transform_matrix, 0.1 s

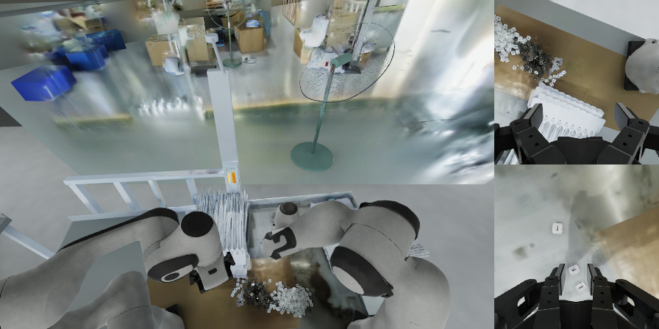R 365 -94 31, 0 0 -100, -94 33 0, 28. L 128 168 314, -2 2 -100, -45 89 3, 85. Camera -113 26 1083, 70 5 -71, 4 -100 -3
right matrix: -0.331 -0.943 0.002 0.365 -0.943 0.331 -0.003 -0.094 0.002 -0.003 -1.000 0.031; gripper: 0.028
left matrix: -0.893 -0.450 -0.019 0.128 -0.450 0.893 0.020 0.168 0.008 0.026 -1.000 0.314; gripper: 0.085

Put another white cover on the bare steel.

right matrix: -0.329 -0.944 0.000 0.335 -0.944 0.329 -0.006 -0.088 0.005 -0.002 -1.000 0.043
left matrix: -0.893 -0.450 -0.019 0.128 -0.450 0.893 0.020 0.168 0.008 0.027 -1.000 0.314
